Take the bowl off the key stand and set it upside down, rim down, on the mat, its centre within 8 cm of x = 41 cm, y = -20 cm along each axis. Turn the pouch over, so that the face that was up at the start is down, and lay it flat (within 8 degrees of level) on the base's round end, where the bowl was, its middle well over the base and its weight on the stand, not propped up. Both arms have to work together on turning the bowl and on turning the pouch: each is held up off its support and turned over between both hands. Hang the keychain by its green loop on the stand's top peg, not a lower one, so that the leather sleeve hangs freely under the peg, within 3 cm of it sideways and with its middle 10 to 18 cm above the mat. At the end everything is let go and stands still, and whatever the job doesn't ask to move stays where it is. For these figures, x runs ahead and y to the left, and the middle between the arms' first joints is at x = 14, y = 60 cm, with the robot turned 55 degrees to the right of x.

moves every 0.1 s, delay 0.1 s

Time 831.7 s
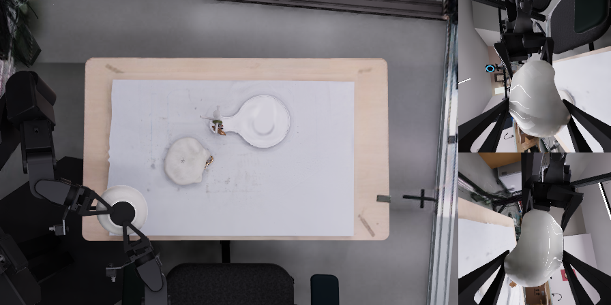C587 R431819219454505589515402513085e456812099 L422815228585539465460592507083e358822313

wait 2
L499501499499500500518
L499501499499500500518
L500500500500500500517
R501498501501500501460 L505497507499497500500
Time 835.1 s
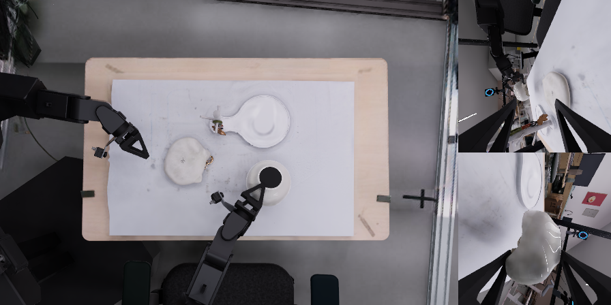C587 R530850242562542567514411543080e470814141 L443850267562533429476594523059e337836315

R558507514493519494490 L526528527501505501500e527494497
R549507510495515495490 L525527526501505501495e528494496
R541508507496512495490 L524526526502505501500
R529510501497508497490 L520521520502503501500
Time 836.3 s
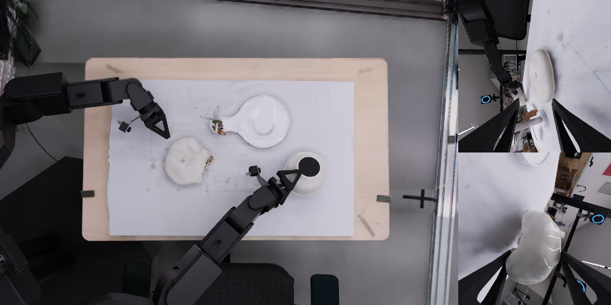C587 R553860250578539549516412545080e468816171 L454863281554533422480594526052e351835312

R500505499 L502500497
R500505499 L501500499
R500505498
R500505498
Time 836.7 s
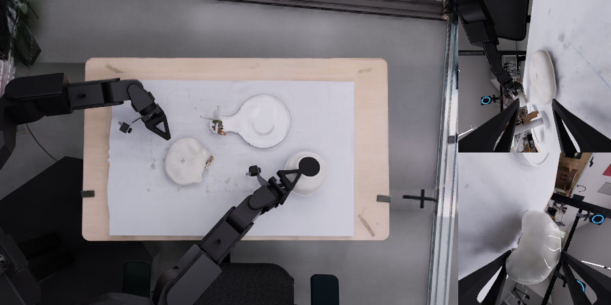C587 R553860250578539549516412545080e468815171 L455863280553534422480594527052e351835311

R500505498
R500504498
R500504498
R500504498
R500504498
R500500498500500500507
R500497499
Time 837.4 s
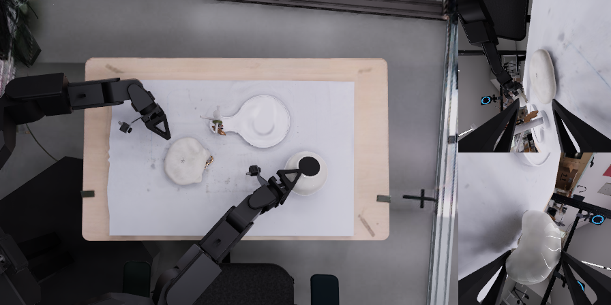C587 R553860250578540548516413546080e468815171 L455863280553534422480594527052e351835311

R500496500500500499514
R499495502500500499508
R500492504501499499516
R501488506503499499510
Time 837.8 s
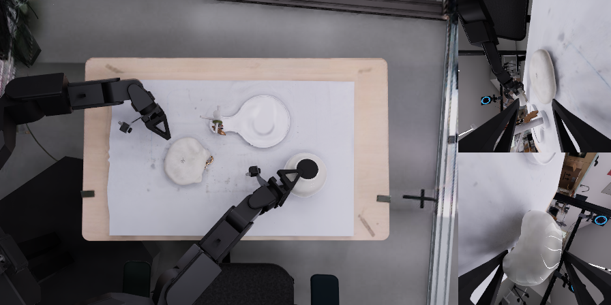C587 R553861249578542547517414548092e468815171 L455863280553534422480594527052e351835311

R501489504503500499507
R499490504503500500500
R496493503505500501500
R496496501506501502500
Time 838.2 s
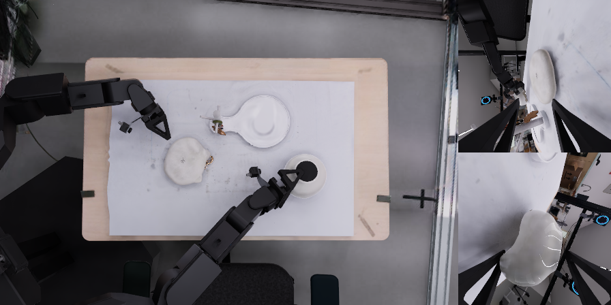C587 R553862248579542545518414549099e468816171 L455863280553534422480594527052e351835311

R493498502508501504500
R494502497507502504500
R492501494507502504500
R491498494507501504500
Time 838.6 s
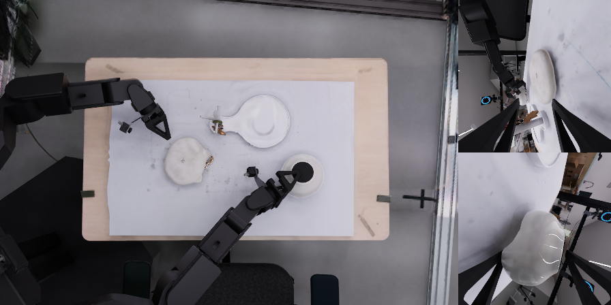C587 R550866246578545544525413543099e468818167 L455863280553534422480594527052e351835311

R486494494507500502500
R482493493506500501500
R477493492505498501500
R474492492504498500500
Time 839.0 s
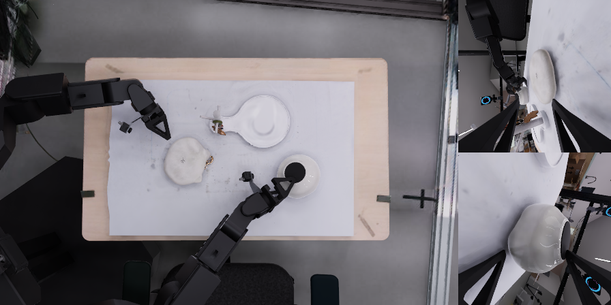C587 R545867241578545544528413540099e469821158 L455863280553534422480594527052e351835311

R471490492504498500500
R469489491504497501500
R470486492504497500500
R472482491504498500500
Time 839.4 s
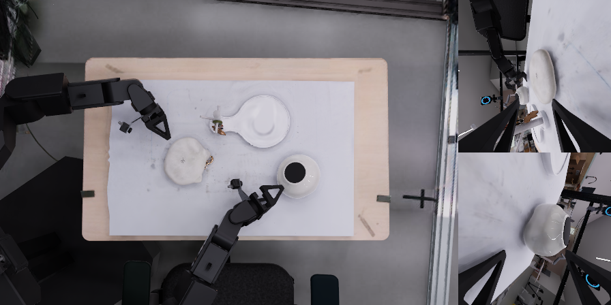C587 R535867235577546544528413540099e469823146 L455863280553534422480594527052e351835311

R477481496504498500500e500494478
R483479499504498499500e500492484
R491484501503498499500
R496485503504498499500
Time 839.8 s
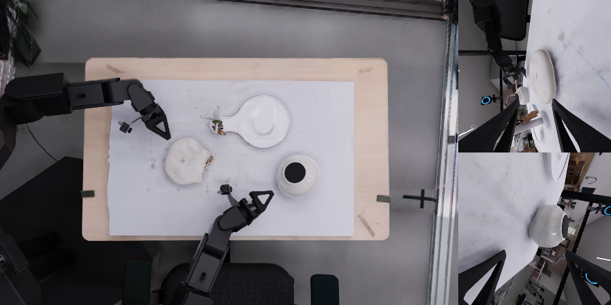C587 R530865233577546545529413540099e468823141 L455863280553534422480594527052e351835311

R499487502503499499500
R499488502503499499500
R500487502503499499500
R500487501503499499500
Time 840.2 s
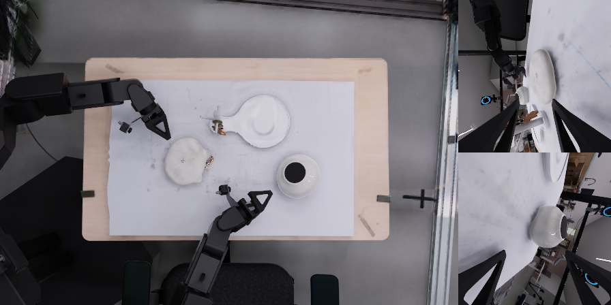C587 R529864233576546546528413540099e468823140 L455863280553534422480594527052e351835311

R501489501
R500492502
R499496502
R499498502
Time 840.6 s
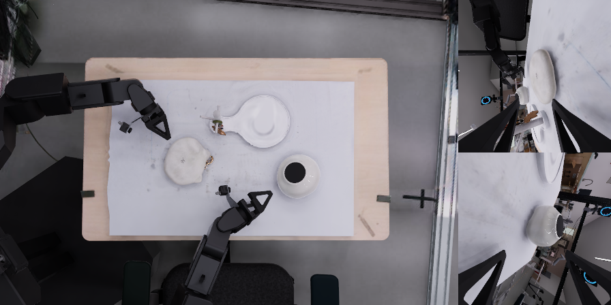C587 R529863233576545547528412539099e468822140 L455863280553534422480594527052e351835311

R500498501
hold
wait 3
R496500500500500504490
R492500500500499507490
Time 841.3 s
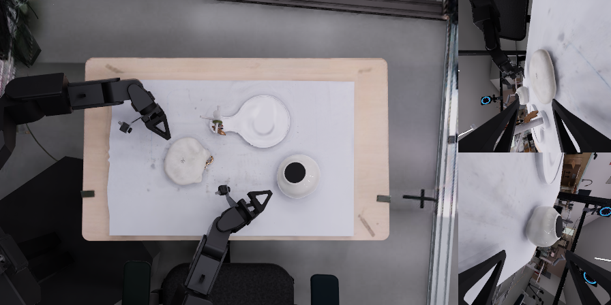C587 R528863234574548547531413538092e469822139 L455863280553534422480594527052e351835311

R483497499500497513483
R477498497500496520490
R472494497501495523486
R469494497501494526493
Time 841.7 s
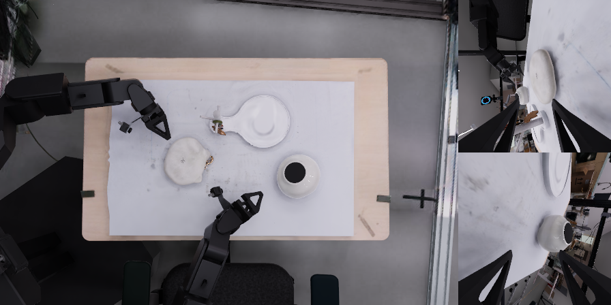C587 R516864233551569552555428542072e469819137 L455863280553534422480594527052e351835311

R468496499500494527495
R469498500500495528500
R472502504499496528500
R472507508499496528500e503493517
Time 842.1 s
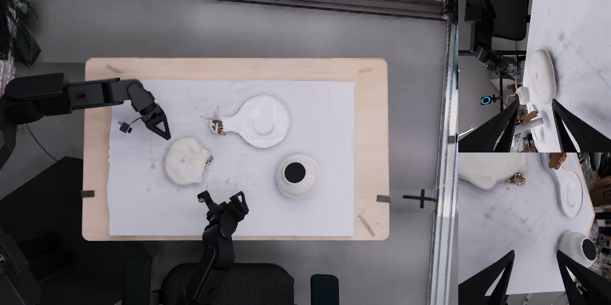C587 R502862233518582555574452547070e469816138 L455863280553534422480594527052e351835311

R467511517499496529500e504495527
R466515517497495528500
R470519516497496526500
R474518514497497523500
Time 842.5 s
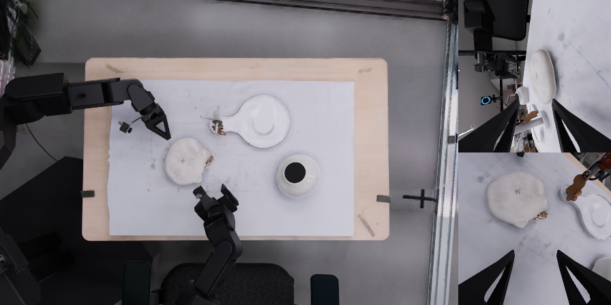C587 R484864241475579556583487554070e470815147 L455863280553534422480594527052e351835311

R484515509497498516500
R490515505497499511500
R496510502497500506500
R500510499497500501500
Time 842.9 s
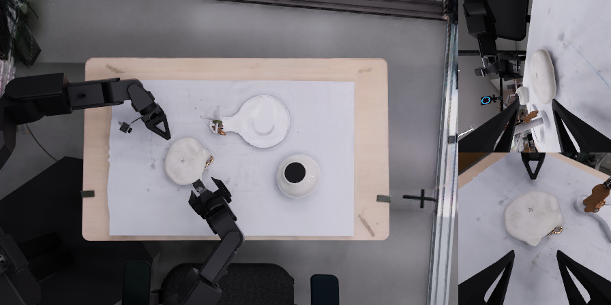C587 R480866243464576554583499556070e470816152 L455863280553534422480594527052e351835311

R500507500
R500505500
R500505500
R500505500
R500504501
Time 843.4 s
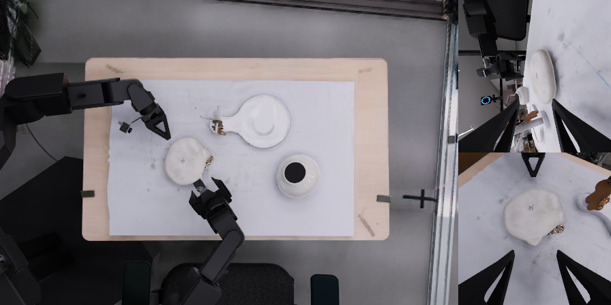C587 R480866243464576554583500556070e470816153 L455863280553534422480594527052e351835311

R499503500
R500502500
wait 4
R499504501 L500503499
R498507502 L501506498
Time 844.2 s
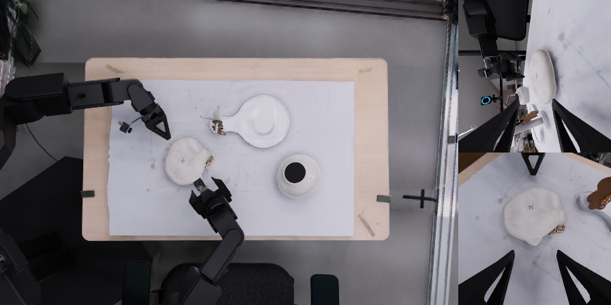C587 R481868244464577553583500556070e470817154 L455863281553534422480594527052e352835311

R495512505 L502513496
R493516506 L502519493
R491520507 L503522490
R492518508 L502526489
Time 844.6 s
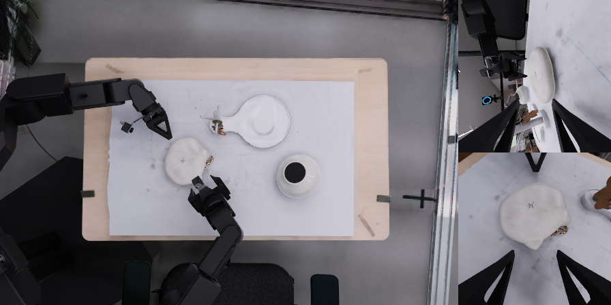C587 R479873245464578552582500557070e470819156 L456866280554534423482594528052e353836310

R493512510 L502523489
R492508510 L503518488
R493505509 L505512486
R493504508 L506509484
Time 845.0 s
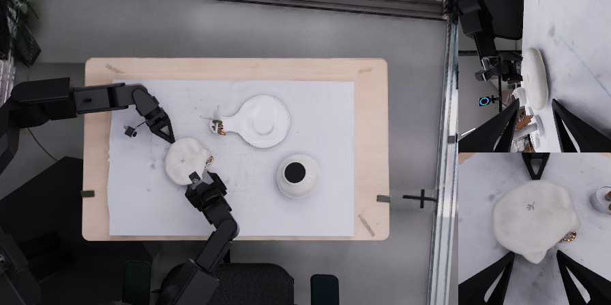C587 R476876249464577552582500557070e469821158 L458870277554534423481594528052e355839308

R495502506 L507508482
R496502503 L507507481
R498502501 L508507480
R499501500 L508505479
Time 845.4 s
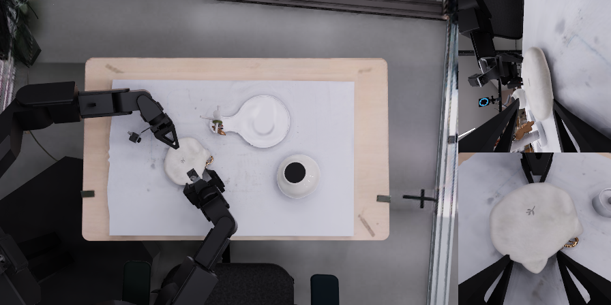C587 R475877250464577552582500557070e468822159 L461871272554534423481594528052e358839307

L508505479e511499495
L509504480e512498495
L508506478
L509504477
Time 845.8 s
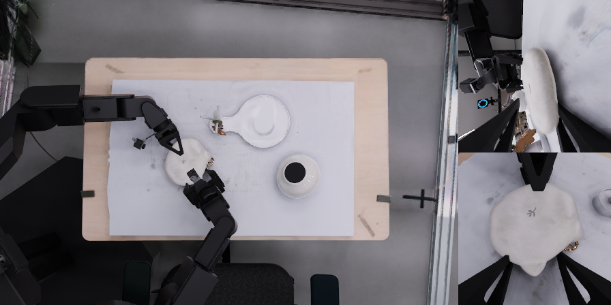C587 R475877250464577553583500556070e468822159 L465872266554534423481594529052e362839305

L508504478499501501493
L507504481499501501493
L505501485499501501487
L503499490499501501491
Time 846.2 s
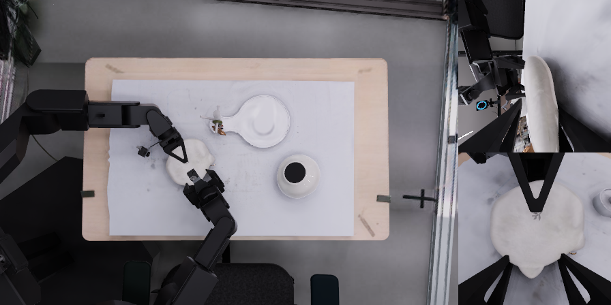C587 R475877250464577553583500556070e468823159 L468872261553534423480594528041e365840303

L501497494499501500495
L501496495
L501496495500500500465
L501497496500500500465
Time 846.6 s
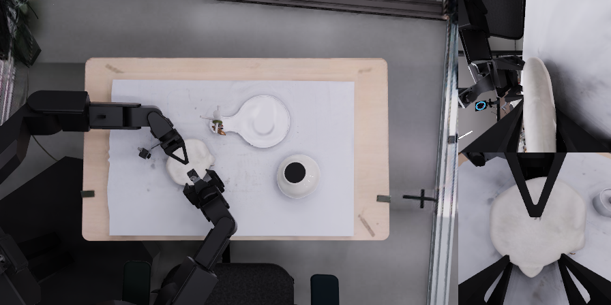C587 R475877250464577553583500556070e468823159 L468873261554535423479594528022e365840303

L501496495499501499479
L500497495499501499480
L500498496500501500480
L500498496
L500497496
L500498496
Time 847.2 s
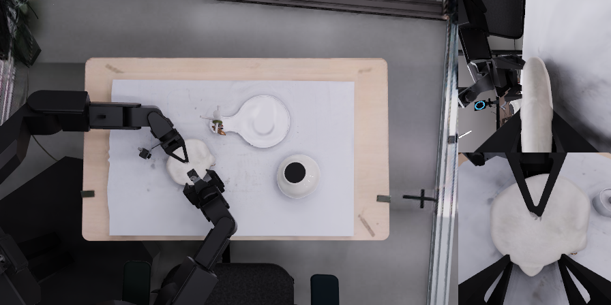C587 R475877250464577553583500556070e468823159 L468872261554535423479594528021e366839303

L500499497
L500499498
hold
hold
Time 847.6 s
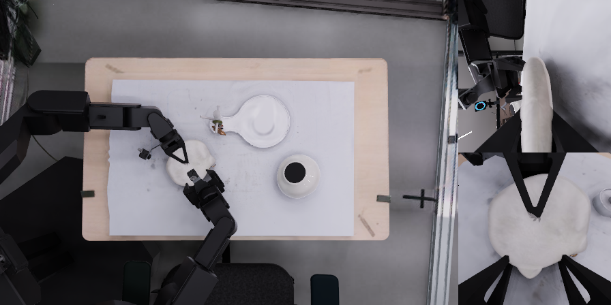C587 R475877250464577553583500556070e468823158 L468872261553535423480594529021e366839303

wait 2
R502499497 L500499500
R503497495 L500497500
R507492489 L500494500
R512487483 L499491501
R511480477503500497493 L496486498498499500490
R506474475506499495493 L492482496496498500490
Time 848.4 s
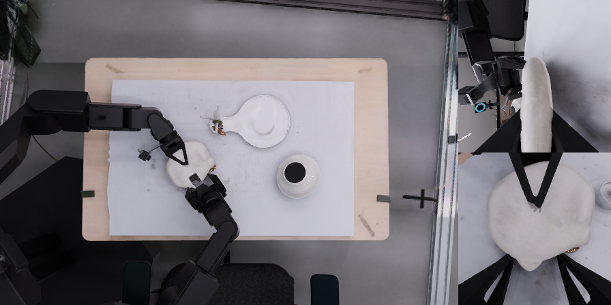C587 R478874243465577554583499556065e469822150 L468868257552535422479594528021e365838304

R493466473511496491489 L484477490494498500490
R484468470513494487494 L479475489491496501490
R469467467515491486495 L473474483490496501490
R464468466516491485500 L469477476488496502490
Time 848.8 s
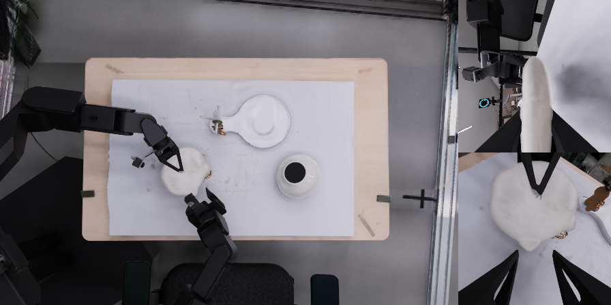C587 R476864233474573564579478557056e467821133 L463859252556528422476595518021e360839306

R462463466518490485500 L468475473488497501490
R463462466518490485500 L469473474488497501490e476507506
R464463465518490486500 L469472475488497501490e478505506
R463463465518489486500 L468476477491497502490
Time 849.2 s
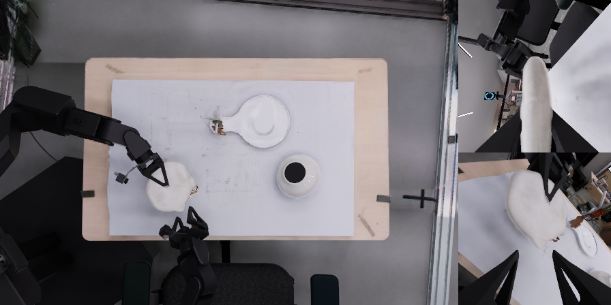C587 R464851220479559578565449556056e460821110 L453847240559516421473596500021e353843307

R465463464517490486500e473481448 L468478475489497503490
R466463464517490487500e470474449 L469475474488497501490
R466464463517489488500 L469473475488496501490
R466466464517489489500 L469474475488496502490
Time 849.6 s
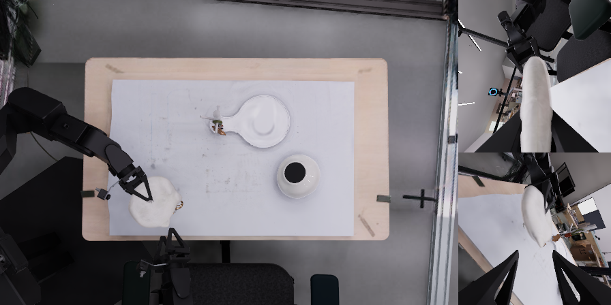C587 R454835207477539589547424545056e449813091 L442838229563506423470594483021e348847306

R470470468514491490500 L472477477490497501490
R473474471512492491500 L475479480491498500490e492510496
R480482479509494494500 L482483484492498500490e496506497
R485491485504496496500 L487490488495499501490
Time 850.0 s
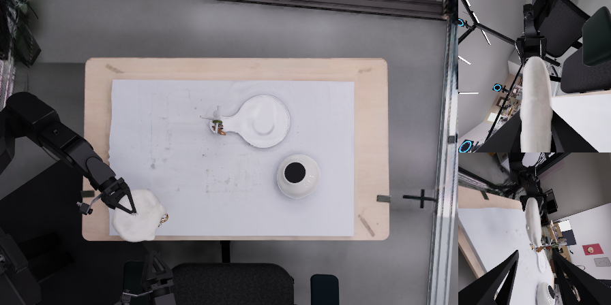C587 R445824195472524593533412533056e438802079 L434828221567498426471591471021e345851304

R492496494502498498500 L493500494497500502490
R495499498 L496503498
R497500499 L499505501
R497500499 L499505501
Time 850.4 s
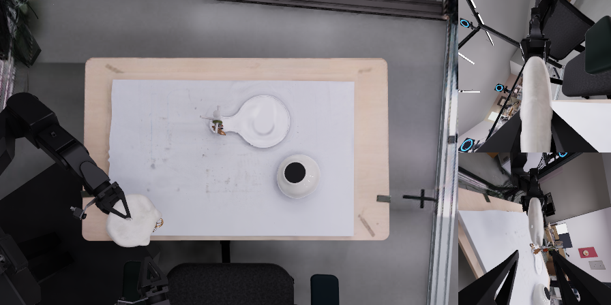C587 R444823194471522593531410531056e436797077 L432827219567497426470590470021e345852304

R497500499 L500504501
R498500499 L500504501
L500503501
L500502502
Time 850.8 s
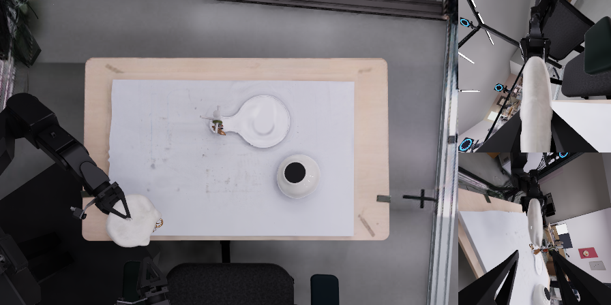C587 R443823194471522593531410531056e435797077 L432828219567497426469590469021e345852304

L500501502
L501501502
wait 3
R498501504
R497502508
R493502518
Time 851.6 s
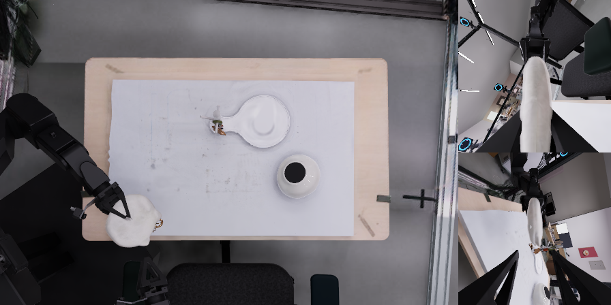C587 R443824194472524593531411533056e437799078 L432828219567497426469590469021e345853304

R490502526
R487499531503497500489
R488500531502498500489
R490499528502498500491
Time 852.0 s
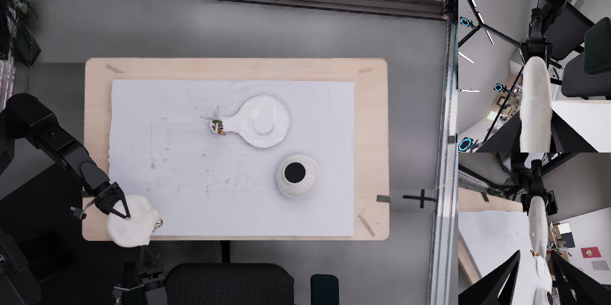C587 R441826204473525593531411533044e443809083 L432828219567497426469590469021e345853304

R489501523502498501500
R493500515
R494499509
R497498505501499500460
